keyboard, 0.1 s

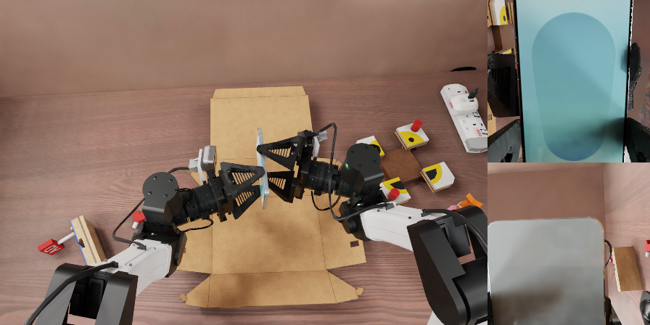R 29 690 382, -97 2 26, -1 100 -9, 93. L 18 678 337, 93 2 36, 1 -100 3, 71. Camera 898, -1 87 49, 100 1 0

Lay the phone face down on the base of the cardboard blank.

R> f1 x42 L> r1 x41
